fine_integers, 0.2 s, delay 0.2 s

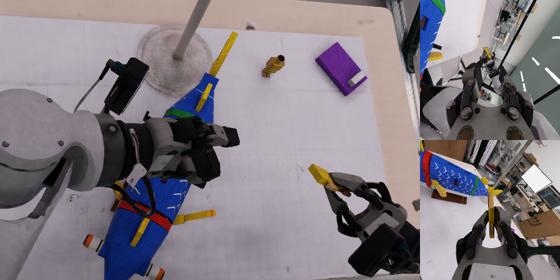R 263 -174 211, 73 67 -15, 61 -53 59, 11. L 295 17 294, 12 -92 -36, 33 -31 89, 33. Camera 147 199 852, 26 -28 -92, -8 -96 27
26348,-17395,21100,-17943,-14943,-19981,1090,29491,1659,29368,19007,4053,-1143,3262

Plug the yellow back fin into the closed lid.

27938,-13669,23172,-15399,-16015,-21283,0,29486,1657,29387,18997,4064,-1148,3180
